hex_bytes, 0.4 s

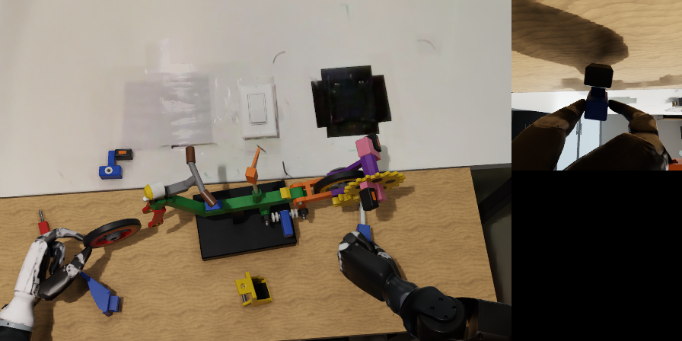R 185 1074 273, 13 62 78, -99 2 15, 21, tips 15 89 169, 14 128 188, 6 91 124, -8 97 116, -31 110 118. L -272 1001 253, 91 0 41, -41 -5 91, 11, tips -11 101 161, -12 140 168, -3 110 116, 11 112 111, 35 114 109. Camera 1118, 0 94 35, 100 0 0

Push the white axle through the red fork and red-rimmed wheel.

7498037497F6803801FFF8008008008008008008008008008008008008008008007F67E48DC7E18297D1FFF800800800800800800800800800800800800800800800
